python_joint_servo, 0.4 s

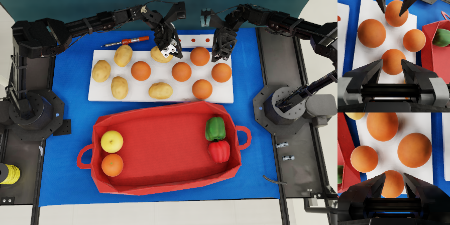R joints -52 -4 33 30 62 -54, 187 -207 117, -24 37 -90, 94 -16 -31, 34. L joints 31 31 -14 -45 54 43, 192 -85 139, -29 -63 -72, -92 -2 39, 35. Camera -300 -30 977, 30 -1 -95, -2 -100 0
right.servo_j([-0.906, -0.064, 0.576, 0.528, 1.078, -0.939])
right.gripper.move(0.034)
left.servo_j([0.538, 0.538, -0.242, -0.787, 0.947, 0.752])
left.gripper.move(0.035)

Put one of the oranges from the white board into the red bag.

right.servo_j([-1.059, 0.064, 0.459, 0.657, 1.295, -1.095])
left.servo_j([0.625, 0.744, -0.489, -0.963, 1.131, 0.889])
left.gripper.move(0.034)
